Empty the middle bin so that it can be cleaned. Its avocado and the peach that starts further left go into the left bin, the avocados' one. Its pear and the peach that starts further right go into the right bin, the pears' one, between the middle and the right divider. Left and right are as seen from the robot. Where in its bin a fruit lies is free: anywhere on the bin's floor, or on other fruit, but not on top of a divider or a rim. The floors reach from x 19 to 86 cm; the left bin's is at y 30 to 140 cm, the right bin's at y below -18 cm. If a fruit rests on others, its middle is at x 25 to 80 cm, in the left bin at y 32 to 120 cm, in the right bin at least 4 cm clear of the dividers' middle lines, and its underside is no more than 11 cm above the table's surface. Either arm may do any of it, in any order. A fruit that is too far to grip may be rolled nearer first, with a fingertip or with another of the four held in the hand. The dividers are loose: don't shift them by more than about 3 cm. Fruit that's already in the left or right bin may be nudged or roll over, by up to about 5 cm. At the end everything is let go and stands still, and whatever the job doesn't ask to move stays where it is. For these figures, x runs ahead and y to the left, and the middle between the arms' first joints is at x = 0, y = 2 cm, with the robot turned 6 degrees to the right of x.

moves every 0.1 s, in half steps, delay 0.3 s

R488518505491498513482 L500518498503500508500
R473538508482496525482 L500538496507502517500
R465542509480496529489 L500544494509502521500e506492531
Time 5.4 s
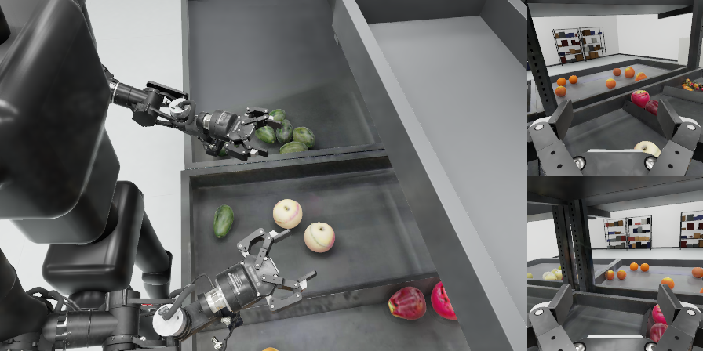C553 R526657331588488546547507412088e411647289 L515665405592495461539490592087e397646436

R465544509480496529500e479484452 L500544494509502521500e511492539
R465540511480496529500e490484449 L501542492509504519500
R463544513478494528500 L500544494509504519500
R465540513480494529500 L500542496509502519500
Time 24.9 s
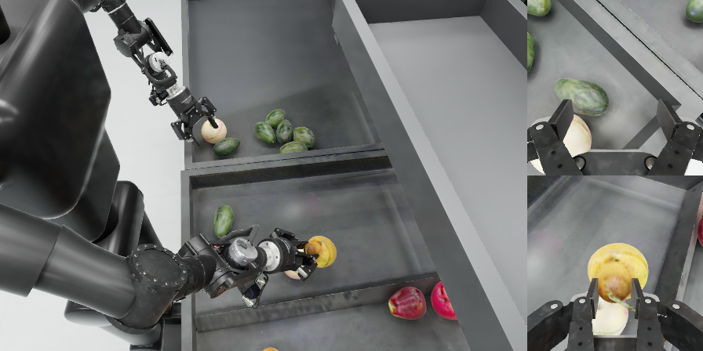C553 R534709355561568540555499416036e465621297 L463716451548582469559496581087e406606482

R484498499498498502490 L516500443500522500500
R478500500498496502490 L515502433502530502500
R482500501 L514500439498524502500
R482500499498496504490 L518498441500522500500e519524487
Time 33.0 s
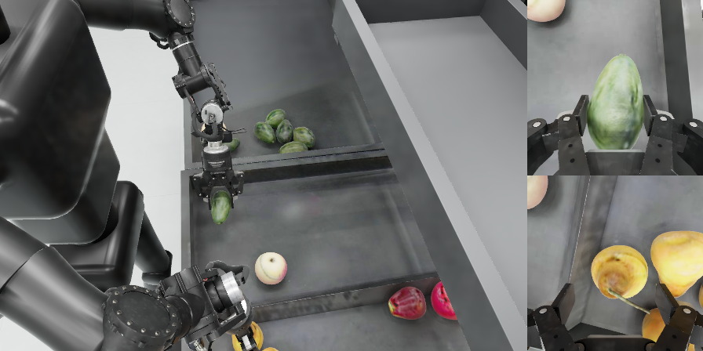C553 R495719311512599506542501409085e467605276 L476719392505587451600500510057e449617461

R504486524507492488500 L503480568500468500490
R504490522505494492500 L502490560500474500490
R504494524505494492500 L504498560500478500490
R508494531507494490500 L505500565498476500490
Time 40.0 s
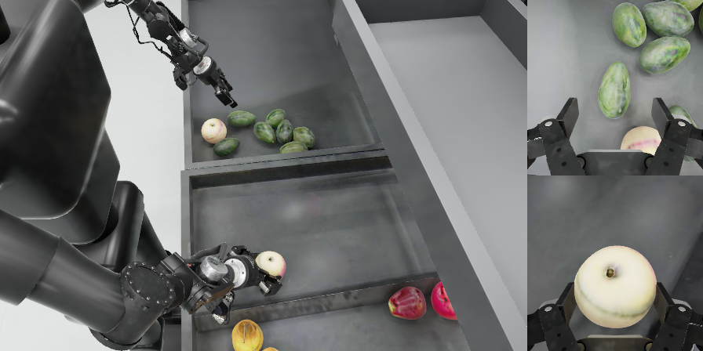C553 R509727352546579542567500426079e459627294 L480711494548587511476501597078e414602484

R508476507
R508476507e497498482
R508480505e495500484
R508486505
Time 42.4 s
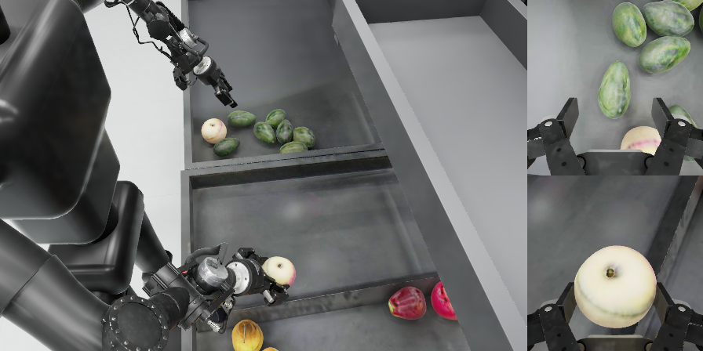C553 R514713340551578536558500418078e461618278 L480711494548587511476500597078e414602484

R529504438500510500490
R531512434500512500490
R527514438498514500490e483512487
R522530445498514500490e482526501
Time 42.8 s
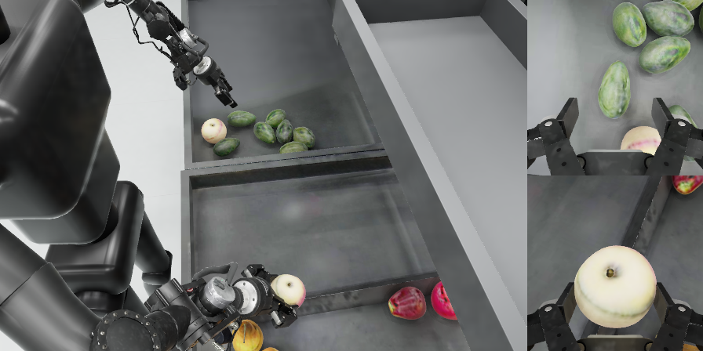C553 R520712328553578533553500415078e460616273 L480711494548587511476500597078e414602484

R515546453500514500490
R513548459500514500490
R508528478500508500490
R503526490500506500490
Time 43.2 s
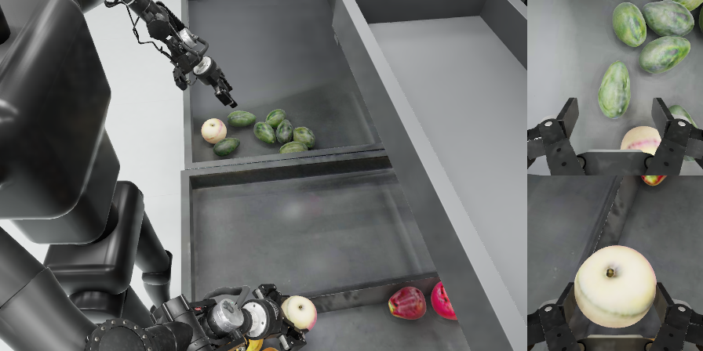C553 R525716317556578528545500411078e457619273 L480711494548587511476500597078e414602484

R502530496500506500490
R498532494500506502490
R500524496500506502490
R500518496
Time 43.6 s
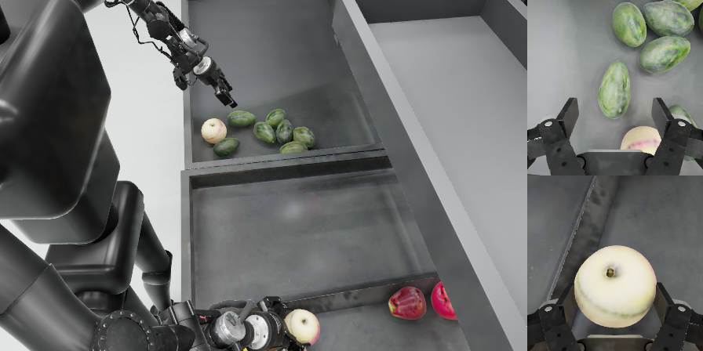C553 R527723312558578524539499408078e456624277 L480711494548587511476500597078e414602484

R500516498500504500490
R500516496
R500516498
R502514498502504500490
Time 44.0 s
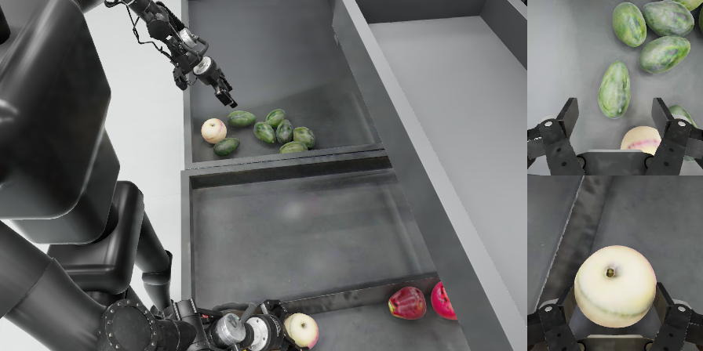C553 R527728312558578522537499407078e455627282 L480711494548587511476500597078e414602484

R502510496
R500506498500502500514
R498502498500500500510
R498502498500500500508
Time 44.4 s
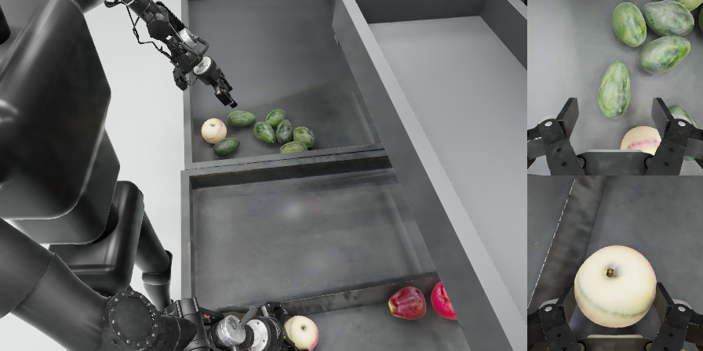C553 R527731311559578522535500406078e454630286 L480711494548587511476500597078e414602484

hold
hold
hold
hold
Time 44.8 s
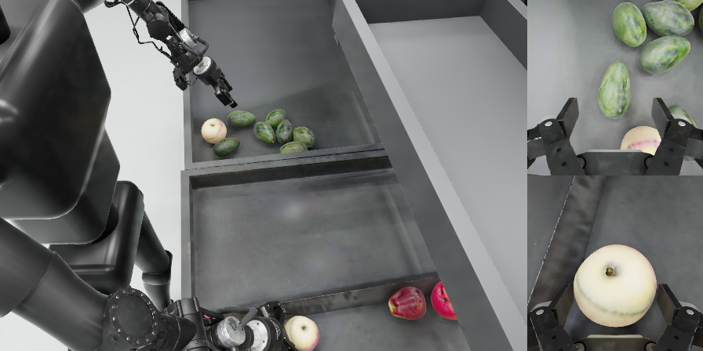C553 R527731311559578522535500406087e454630286 L480711494548587512476500597078e414602484

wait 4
R490468497
R480436493
R481418491
R480418493
R480418495
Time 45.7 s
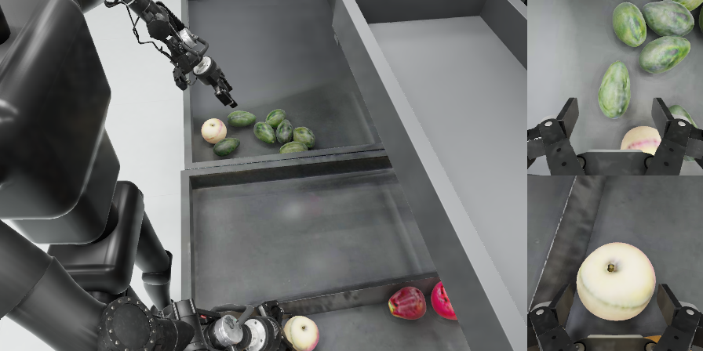C553 R526730311559578521534500406087e454629283 L480711494548587512476500597078e414602484

R480418493
R490450495
R502480500
R504496500
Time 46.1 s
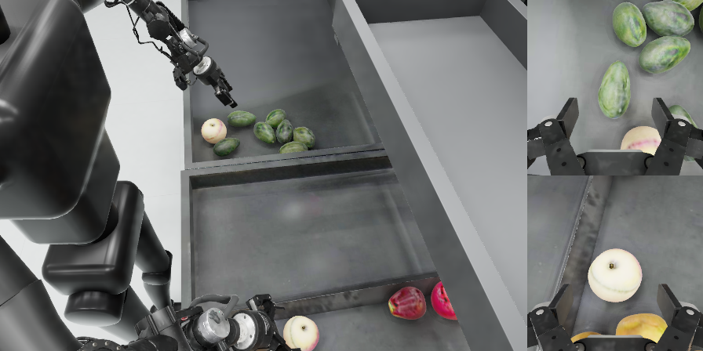C553 R520712309559578521534500406087e454616266 L480711494548587512476500597078e414602484

R504496500
R502496500
R504496500
hold
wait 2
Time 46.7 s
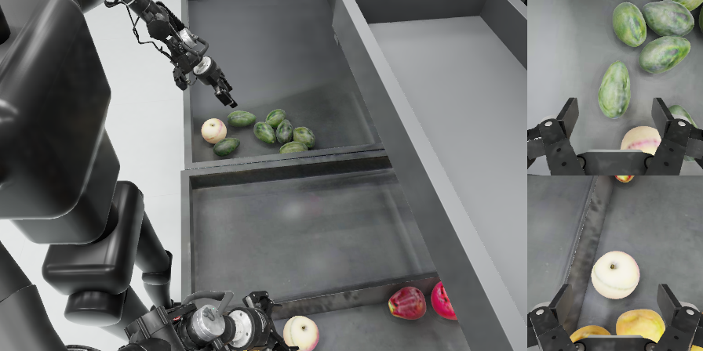C553 R520708309559578522535500406087e453612262 L480711494548587512476500597078e414602484

hold
hold
hold
hold
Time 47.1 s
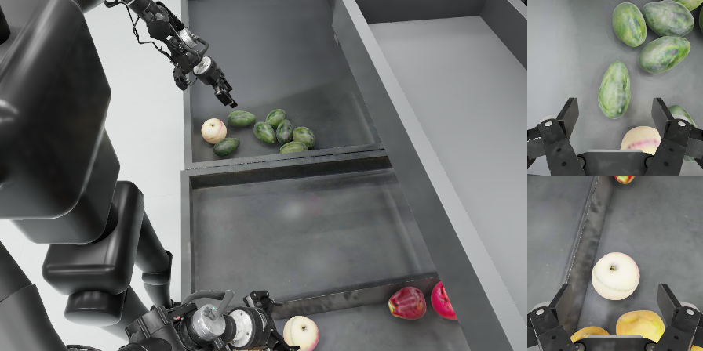C553 R520707309559578522535500406087e453612262 L480711494548587512476500597078e414602484

hold
hold
hold
hold
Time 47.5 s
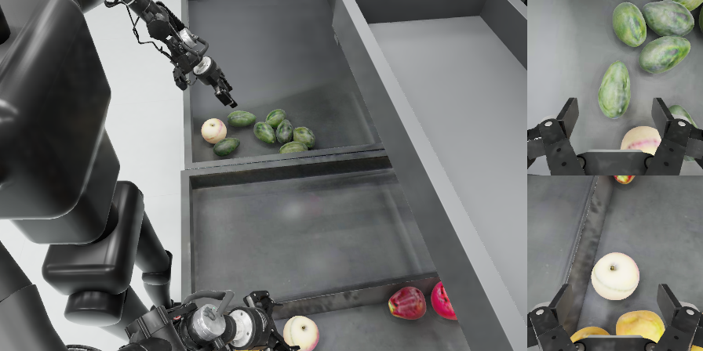C553 R520707309559578522535500406087e453612262 L480711494548587512476500597078e414602484

hold
hold
hold
hold
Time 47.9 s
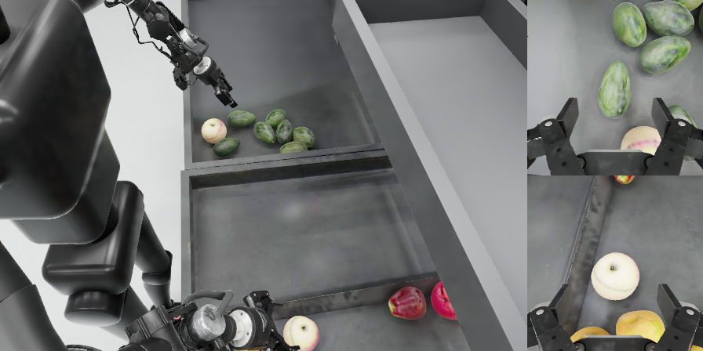C553 R520707309559578522535500406087e453612262 L480711494548587512476500597078e414602484

done
